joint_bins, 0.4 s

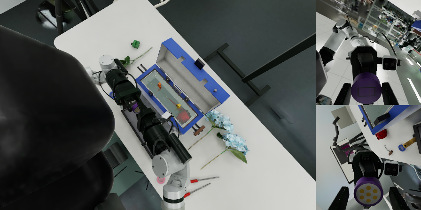R joints -19 -51 32 -132 -85 42 -25, 201 8 302, 3 92 -38, -44 -33 -83, 61. L joints -3 22 -9 -99 122 79 -13, 201 37 294, 2 -98 19, 89 -7 -45, 45. Camera 202 -124 894, 12 18 -98, 82 -58 0

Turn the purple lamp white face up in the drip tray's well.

127 128 128 128 131 128 131 104 128 128 128 128 128 128 128 100
